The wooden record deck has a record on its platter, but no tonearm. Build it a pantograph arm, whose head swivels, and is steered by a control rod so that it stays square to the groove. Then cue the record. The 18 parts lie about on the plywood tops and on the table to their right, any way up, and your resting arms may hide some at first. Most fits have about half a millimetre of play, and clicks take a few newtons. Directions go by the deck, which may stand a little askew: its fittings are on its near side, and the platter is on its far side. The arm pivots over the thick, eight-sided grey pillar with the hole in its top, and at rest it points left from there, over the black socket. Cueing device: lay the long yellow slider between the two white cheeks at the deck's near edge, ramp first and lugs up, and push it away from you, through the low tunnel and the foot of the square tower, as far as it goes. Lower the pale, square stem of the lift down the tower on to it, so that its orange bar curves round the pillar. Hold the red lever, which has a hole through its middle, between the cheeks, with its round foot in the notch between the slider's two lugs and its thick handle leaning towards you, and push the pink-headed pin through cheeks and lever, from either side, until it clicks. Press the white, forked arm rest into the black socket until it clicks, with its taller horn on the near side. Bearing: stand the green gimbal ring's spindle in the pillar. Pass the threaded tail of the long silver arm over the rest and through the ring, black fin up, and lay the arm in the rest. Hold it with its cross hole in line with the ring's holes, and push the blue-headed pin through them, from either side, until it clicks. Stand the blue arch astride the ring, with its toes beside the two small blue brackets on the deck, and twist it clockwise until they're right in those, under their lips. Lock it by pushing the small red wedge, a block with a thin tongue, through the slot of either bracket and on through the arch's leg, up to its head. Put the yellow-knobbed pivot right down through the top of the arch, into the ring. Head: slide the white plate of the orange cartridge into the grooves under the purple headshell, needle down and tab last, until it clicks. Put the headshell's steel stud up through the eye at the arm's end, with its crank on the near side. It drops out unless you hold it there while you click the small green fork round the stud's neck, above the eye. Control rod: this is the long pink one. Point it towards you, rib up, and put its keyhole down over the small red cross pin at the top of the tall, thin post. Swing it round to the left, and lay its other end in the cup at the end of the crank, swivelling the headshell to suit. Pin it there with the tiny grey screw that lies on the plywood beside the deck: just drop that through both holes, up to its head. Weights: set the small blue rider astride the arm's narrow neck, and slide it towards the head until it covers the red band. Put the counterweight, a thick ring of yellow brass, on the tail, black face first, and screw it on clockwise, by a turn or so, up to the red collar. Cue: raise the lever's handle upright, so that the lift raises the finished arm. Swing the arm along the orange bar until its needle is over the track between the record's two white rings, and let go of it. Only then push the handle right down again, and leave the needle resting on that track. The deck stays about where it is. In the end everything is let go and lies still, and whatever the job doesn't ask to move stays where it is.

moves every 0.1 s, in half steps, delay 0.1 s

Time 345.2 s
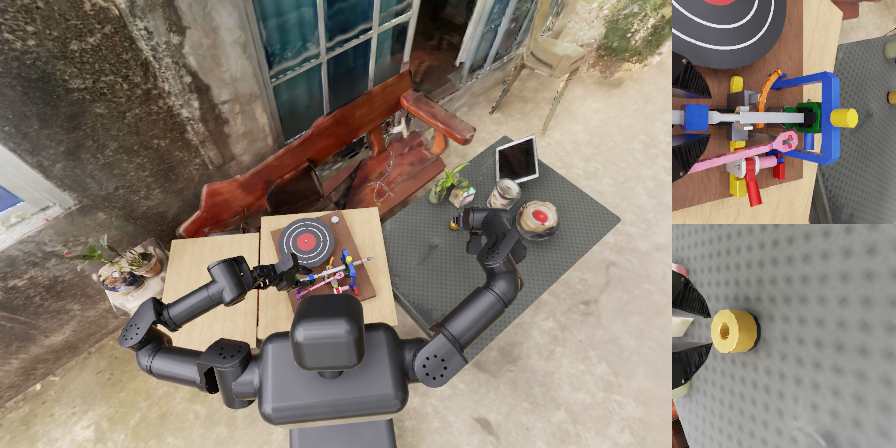C560 R620810428502586551400500504020e601710331 L469792359566571524533502405035e364739294

hold
hold
L504496500
L504496500
L502486500
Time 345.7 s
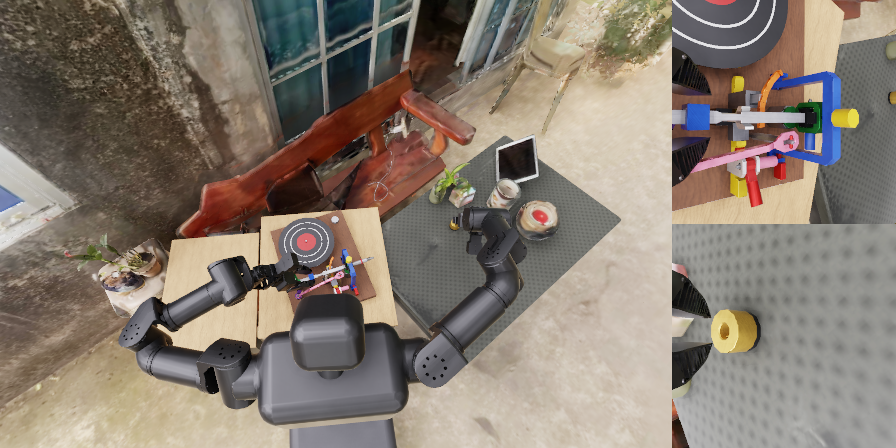C560 R620810428502586551400500504020e601710331 L469792359566571524533502406036e364739295

L504474500
L504466504
L504464504
L504474504
L512482505499502506500
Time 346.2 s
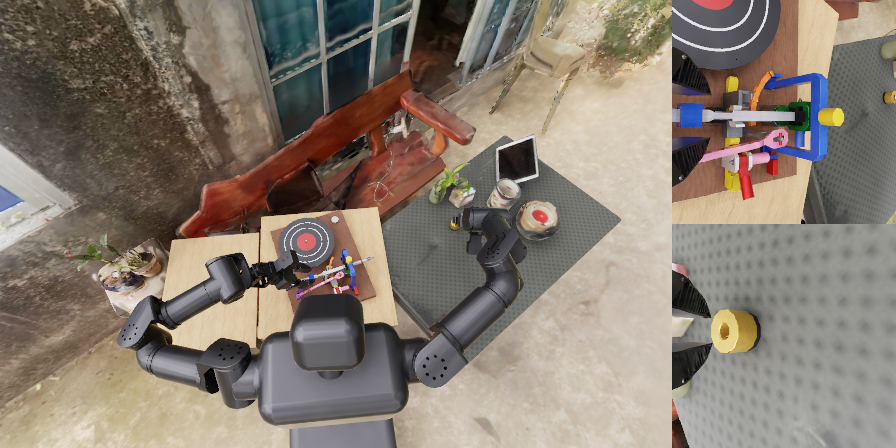C560 R620810428502586551400500504020e601710331 L469786359566571524533501406036e365738298

L519488506497502510500
L523484512499500508500
L519486512499498508500
L517488510497500508500
L517488510497500506500
